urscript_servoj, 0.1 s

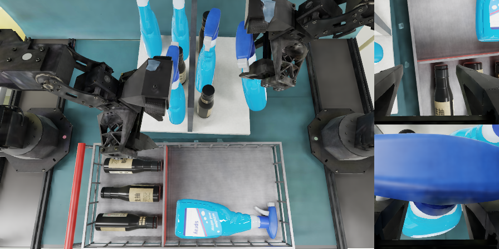R joints -17 -16 13 1 65 -15, 107 -115 297, 13 46 -88, 99 -8 11, 45. L joints 0 -11 12 -11 60 6, -33 70 275, -16 -47 -87, -99 9 14, 54. Camera -140 5 688, 28 1 -96, 0 -100 0
servoj([-0.3036, -0.2857, 0.2223, 0.0260, 1.1320, -0.2604]) # right
rq_move(75) # right
servoj([0.0087, -0.1936, 0.2163, -0.1991, 1.0519, 0.1108]) # left
rq_move(40) # left

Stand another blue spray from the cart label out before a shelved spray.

servoj([-0.3934, -0.3072, 0.2947, 0.1058, 1.0209, -0.3498]) # right
rq_move(252) # right
servoj([-0.0802, -0.0918, 0.1288, -0.1574, 1.0383, 0.0194]) # left
rq_move(39) # left
